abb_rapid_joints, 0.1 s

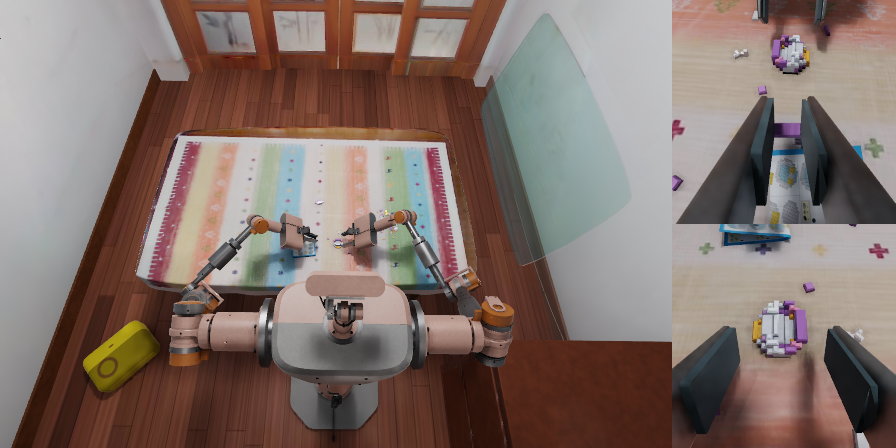R joints 136 -83 -125 -59 71 77 -68, 486 -27 40, 0 71 -71, 100 1 0, 48. L joints -111 -73 132 -95 -62 63 49, 480 104 61, 7 -76 -64, -100 -8 -1, 14. Camera -184 26 1425, 48 -1 -88, 1 -100 2
T_ROB_R: MoveAbsJ [135.9,-82.8,-125.4,-59.0,70.5,76.6,-67.8], vmax, fine, tool0;
T_ROB_R: g_MoveTo 48.3;
T_ROB_L: MoveAbsJ [-110.7,-73.1,132.2,-95.0,-62.0,62.8,49.5], vmax, fine, tool0;
T_ROB_L: g_MoveTo 14.0;

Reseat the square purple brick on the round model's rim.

T_ROB_R: MoveAbsJ [135.6,-83.4,-125.8,-57.6,70.1,75.4,-68.4], vmax, fine, tool0;
T_ROB_R: g_MoveTo 47.9;
T_ROB_L: MoveAbsJ [-113.2,-76.4,134.6,-92.2,-60.1,64.0,48.0], vmax, fine, tool0;
T_ROB_L: g_MoveTo 10.2;
